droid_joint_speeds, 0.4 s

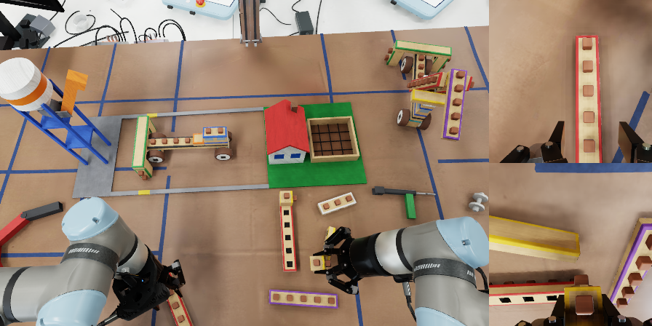R joints 75 -107 152 -125 -57 73, 275 -151 74, -1 58 -81, -100 1 2, 32. L joints -89 -77 -143 -72 80 155, 204 194 63, -37 -20 -91, -47 88 -1, 52. Camera 192 -19 828, 41 5 -91, 0 -100 -5

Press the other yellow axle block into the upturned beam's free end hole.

[-0.02, 0.15, 0.03, -0.05, 0.22, -0.11, 1.00, 0.00, 0.00, 0.00, 0.00, 0.00, 0.00, 0.41]
